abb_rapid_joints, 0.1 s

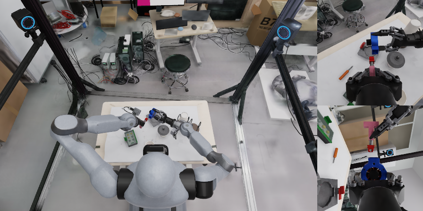R joints -34 56 -20 81 -41 26 3, 577 33 199, 52 85 -2, 16 -7 98, 76. L joints -57 -45 106 -117 -127 23 -31, 486 100 217, 42 -26 -87, -52 -85 0, 16. Camera -157 -11 1459, 54 0 -84, -1 -100 0
T_ROB_R: MoveAbsJ [-33.7,56.2,-19.7,81.3,-40.9,26.5,3.2], vmax, fine, tool0;
T_ROB_R: g_MoveTo 76.0;
T_ROB_L: MoveAbsJ [-57.1,-45.2,106.1,-116.9,-126.5,22.7,-30.6], vmax, fine, tool0;
T_ROB_L: g_MoveTo 16.4;

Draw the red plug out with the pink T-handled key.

T_ROB_R: g_MoveTo 35.3;
T_ROB_L: MoveAbsJ [-53.6,-42.7,109.4,-110.5,-118.0,22.7,-22.6], vmax, fine, tool0;
T_ROB_L: g_MoveTo 0.0;
